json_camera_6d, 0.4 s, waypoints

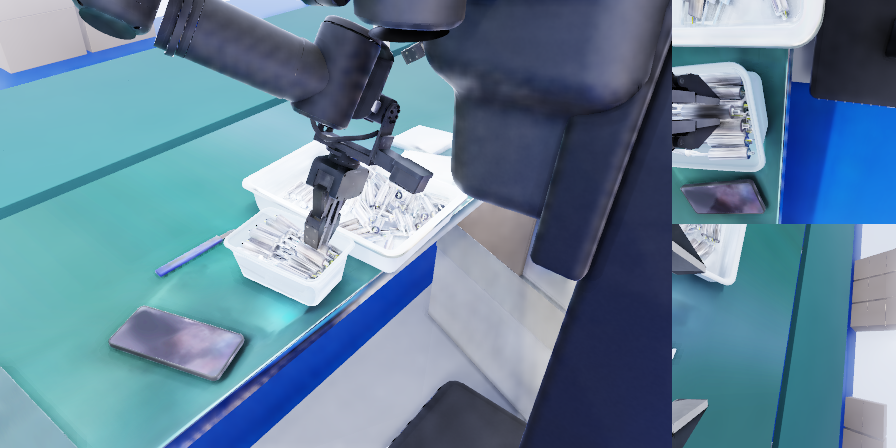R 145 -344 1087, -74 26 61, 43 -52 74, 107. L -27 18 819, -32 88 34, -51 15 -85, 14. Camera 571, 0 -81 -58
{"right": {"position": [0.145, -0.344, 1.087], "rotation": [-0.512, -0.815, -0.272, 0.430, -0.516, 0.741], "gripper": 0.107}, "left": {"position": [-0.027, 0.018, 0.819], "rotation": [0.800, 0.443, -0.404, -0.510, 0.148, -0.847], "gripper": 0.014}}

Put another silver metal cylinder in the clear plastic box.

{"right": {"position": [0.145, -0.344, 1.087], "rotation": [-0.512, -0.815, -0.272, 0.430, -0.516, 0.741], "gripper": 0.107}, "left": {"position": [-0.026, 0.021, 0.820], "rotation": [0.801, 0.445, -0.401, -0.506, 0.143, -0.851], "gripper": 0.029}}
